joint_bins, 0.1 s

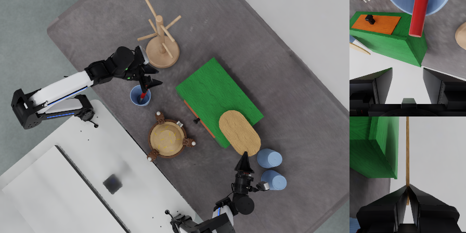R joints -15 100 22 79 -55 91, 366 -254 140, 76 64 -1, 3 -1 100, 5. L joints -9 61 45 -22 25 -9, 307 179 180, 61 -54 -59, 35 84 -41, 51. Camera 176 -70 1286, 7 9 -99, 75 -66 0

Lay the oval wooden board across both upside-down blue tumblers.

119 120 122 127 127 129 0 128 128 128 128 128 128 145
